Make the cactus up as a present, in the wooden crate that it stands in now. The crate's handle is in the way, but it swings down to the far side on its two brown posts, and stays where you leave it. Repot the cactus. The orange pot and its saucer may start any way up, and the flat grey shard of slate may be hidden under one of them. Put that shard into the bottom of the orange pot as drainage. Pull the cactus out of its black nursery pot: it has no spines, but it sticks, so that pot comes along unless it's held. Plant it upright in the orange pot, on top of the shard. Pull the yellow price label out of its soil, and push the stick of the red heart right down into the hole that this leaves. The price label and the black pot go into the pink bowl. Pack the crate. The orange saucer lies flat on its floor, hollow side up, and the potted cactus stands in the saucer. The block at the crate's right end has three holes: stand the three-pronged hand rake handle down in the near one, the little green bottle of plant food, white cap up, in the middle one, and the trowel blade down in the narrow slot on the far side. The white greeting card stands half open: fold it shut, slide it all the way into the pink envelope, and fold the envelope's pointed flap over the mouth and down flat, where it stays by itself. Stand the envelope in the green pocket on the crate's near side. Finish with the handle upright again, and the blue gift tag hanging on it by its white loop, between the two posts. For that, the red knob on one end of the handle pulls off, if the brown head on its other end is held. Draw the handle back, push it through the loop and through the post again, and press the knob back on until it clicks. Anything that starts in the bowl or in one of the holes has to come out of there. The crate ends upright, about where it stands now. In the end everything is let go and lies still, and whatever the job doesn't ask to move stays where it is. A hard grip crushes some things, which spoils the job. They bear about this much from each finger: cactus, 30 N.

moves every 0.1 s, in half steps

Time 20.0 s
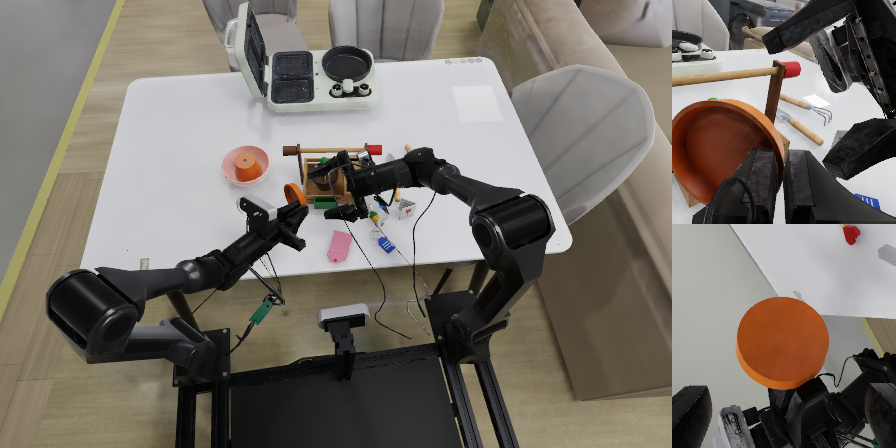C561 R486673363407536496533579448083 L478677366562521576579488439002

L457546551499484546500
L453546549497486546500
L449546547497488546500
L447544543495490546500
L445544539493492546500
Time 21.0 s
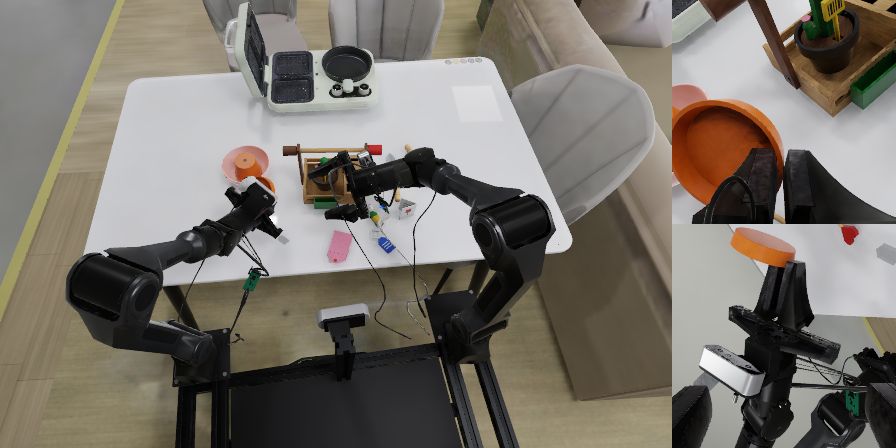C561 R486673363407536496533578447083 L458695381529557577576535445002

L429544512479500543500
L428540505475502543500
L428540499473506542500
L426538493469506540500
L425538487468508538500
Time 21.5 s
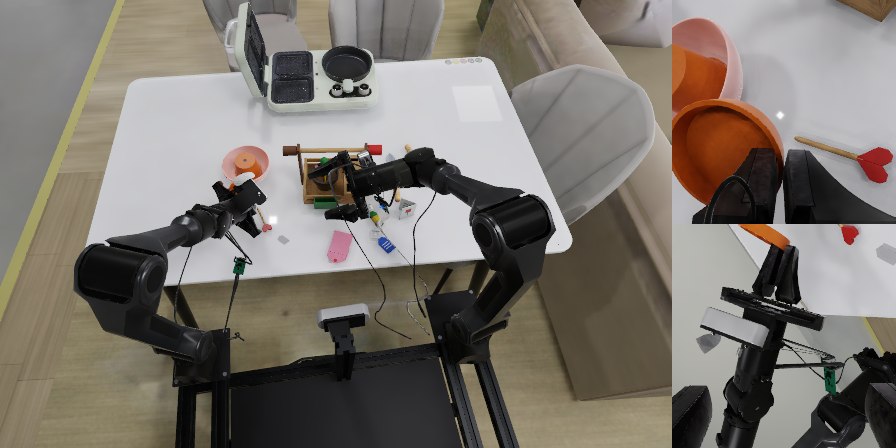C561 R486673363407536496533578447083 L442705384510575565560548436002

L423538479466512538500
L424536471462514536500
L426534463458512529500
L432530460458512525500
L454522463467508516500
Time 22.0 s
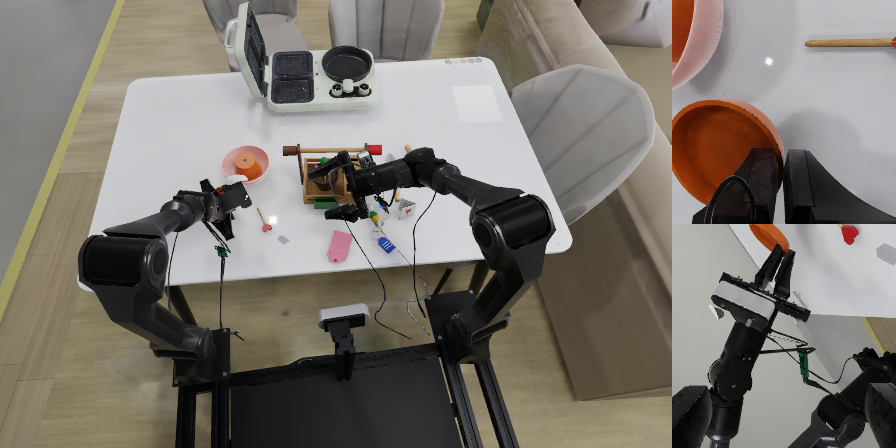C561 R486673363407536496533578447083 L427711381497588547541544420002

L462518462469508512500
L464516460469508510500
L465514458469506508500
L471514458472506506500
L479512459474504504500
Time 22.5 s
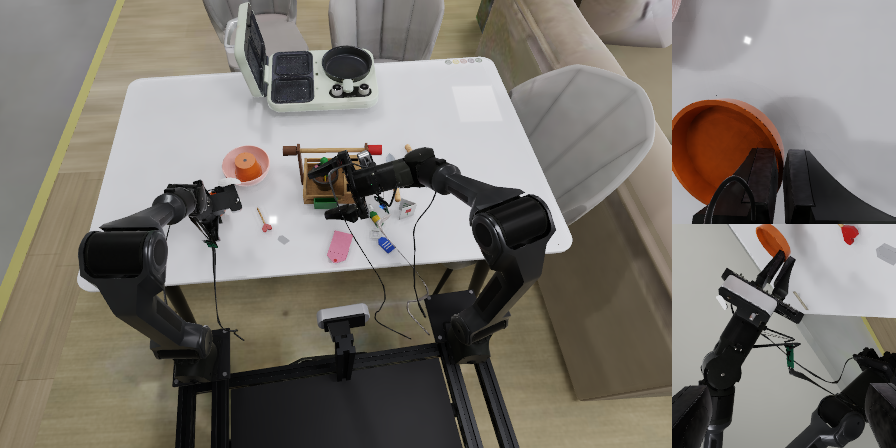C561 R486673363407536496533578447083 L420714378493593537532537413002

L485510459474502502500
L486508461476502500500
L487508459476502500500
L487508459476502500500
L489508459476500500500
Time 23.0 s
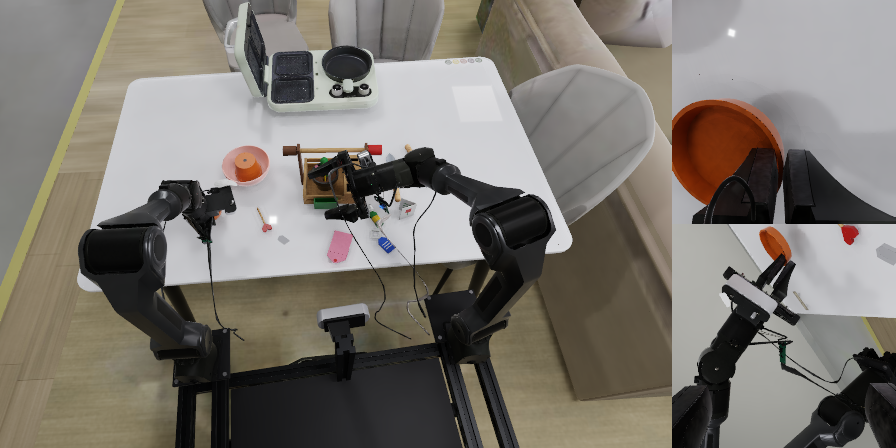C561 R486673363407536496533578447083 L417715376492595530527531409002

L494508462480498499500
L500506464484498499500
L502506466484498497500
L502506466484498497500
L502504466484496497500
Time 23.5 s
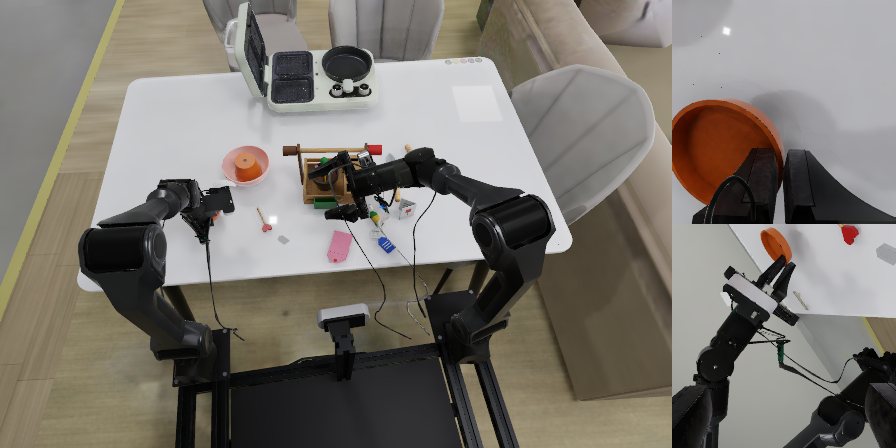C561 R486673363407536496533578447083 L416715375492596528526529408002

L504504466486496497500
L504504472488496497500
L503502480492496497500
L503500486494498500500
L501498490
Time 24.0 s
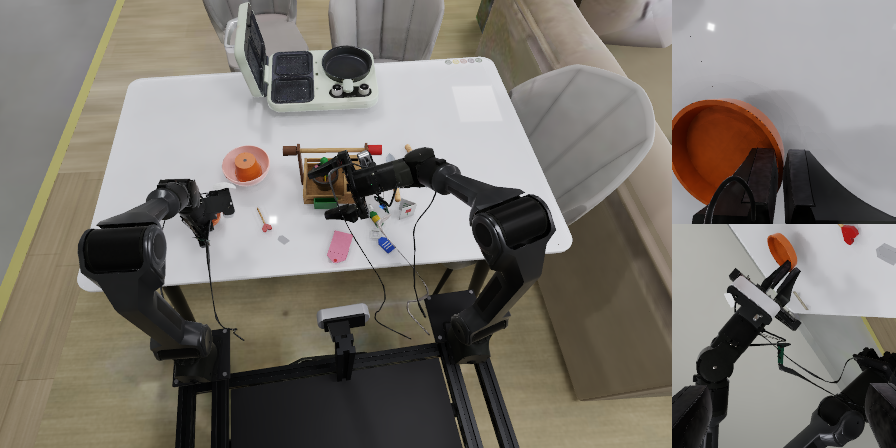C561 R486673363407536496533578447083 L416716372493597523528524407002

L500500494
hold
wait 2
R510500501508498495500 L500510500
R520500501519498487500 L500518500502500500500
R530500504529498480500 L500524500
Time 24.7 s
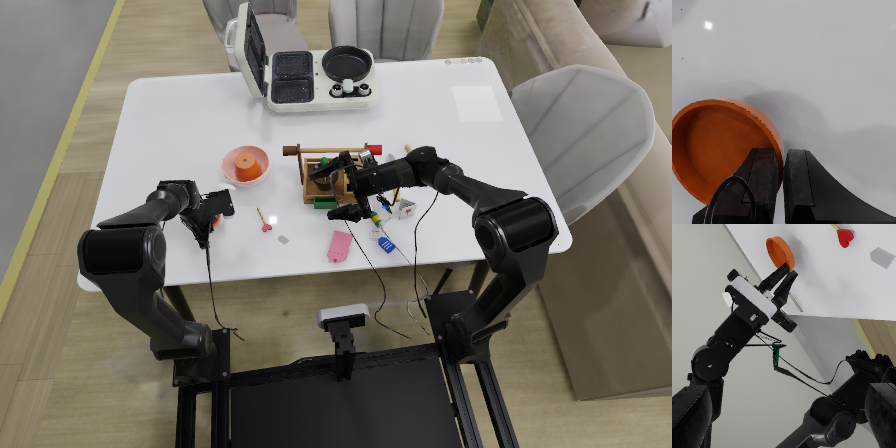C561 R488673363408540496536580452083 L416717371493597522529523407002

R538500508538498474500 L500530504
R541502515542500473500 L500528506
R543502519542502473500 L499524508
R543502521544502473500 L499518508504502500500
R545504523544502471500 L500514506
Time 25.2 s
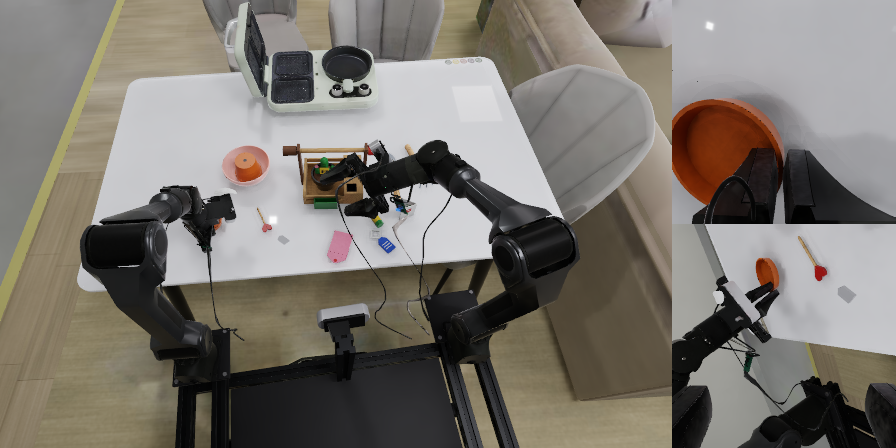C561 R496672362416554504552582475083 L416720371493597523529524407002

R547506525544504471500 L500512506
R546508529544504471500 L500510506
R546508531546504471500 L500508506500502500515
R548508535546506471500 L500506506500502500515
R548506535548506471500 L502506504500502500508
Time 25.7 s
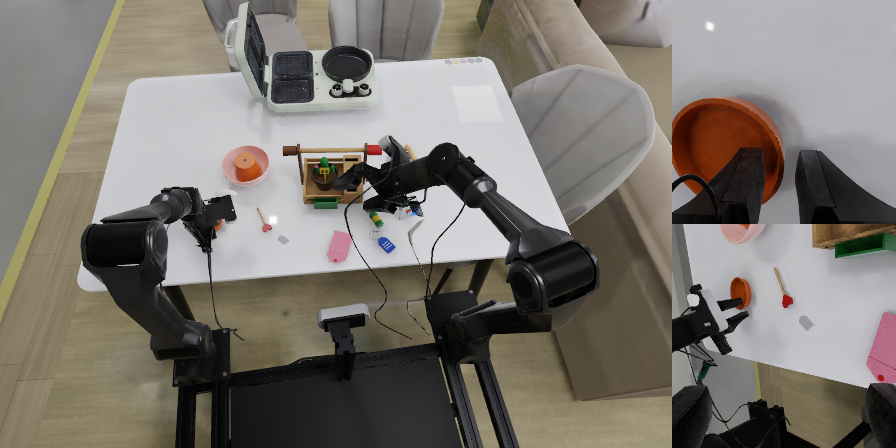C561 R506672362426566517566575499083 L416721371493597523529524407016

R548504537548506471500 L502504506
R546502537550504471500 L500502506
R546500539550504471500 L500500504
R546498541552504471500
R545496545554506471500
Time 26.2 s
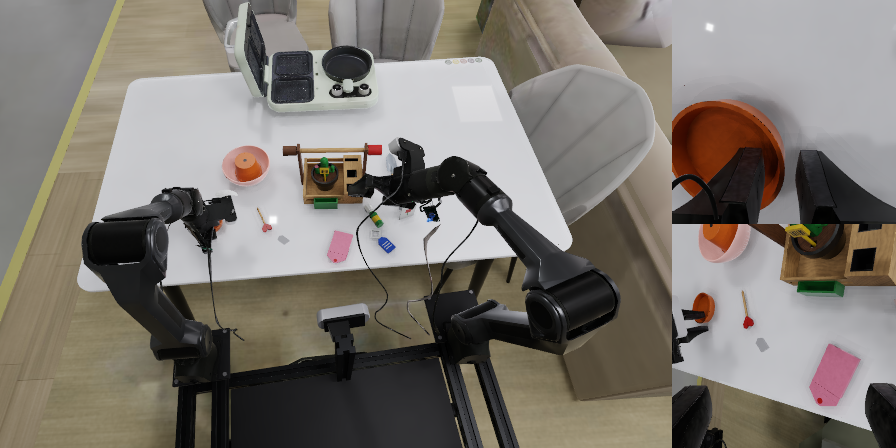C561 R515673362438571533578559519083 L416722371493597523528524407016

R547494547554504471500 L502482498
R547490547556504473500 L502466494
R545486549556504473500 L506448498502496498500
R545484549558504472500 L510438501500490496500
R545480551558504472500 L519436523501478490500
